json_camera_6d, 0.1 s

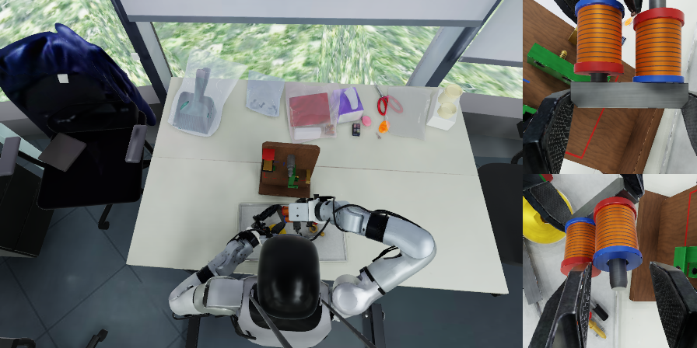R 109 106 913, -48 7 87, -2 -100 7, 37. L 59 126 946, 75 -57 35, 34 77 53, 64. Camera 1038, -1 -41 -91
{"right": {"position": [0.109, 0.106, 0.913], "rotation": [-0.875, -0.012, -0.485, -0.023, -0.998, 0.066], "gripper": 0.037}, "left": {"position": [0.059, 0.126, 0.946], "rotation": [0.571, 0.281, -0.771, 0.341, 0.773, 0.535], "gripper": 0.064}}

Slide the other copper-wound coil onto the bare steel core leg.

{"right": {"position": [0.108, 0.108, 0.913], "rotation": [-0.874, -0.015, -0.485, -0.027, -0.996, 0.080], "gripper": 0.044}, "left": {"position": [0.059, 0.126, 0.946], "rotation": [0.571, 0.281, -0.771, 0.341, 0.773, 0.535], "gripper": 0.050}}
